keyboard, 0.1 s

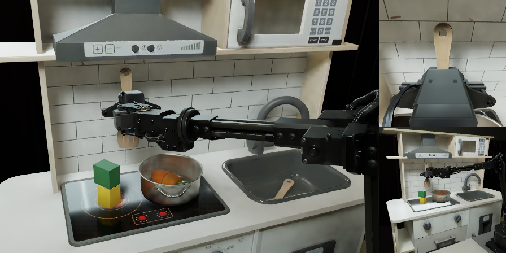R -105 233 637, -31 20 93, 95 -1 32, 16. Camera 449, 2 39 92, 100 -4 0

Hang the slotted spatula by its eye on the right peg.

> d8 w6 e1 x14
